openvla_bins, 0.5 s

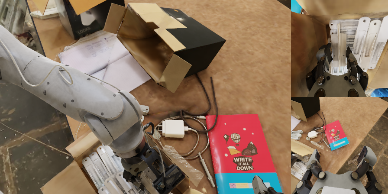R 270 174 436, 32 -27 91, 92 29 -24, 121. L 8 220 627, 30 73 61, -75 58 -32, 43. Camera 714, 0 -59 -81

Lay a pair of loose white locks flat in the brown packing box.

128 128 128 128 128 128 255 129 128 128 127 128 128 0
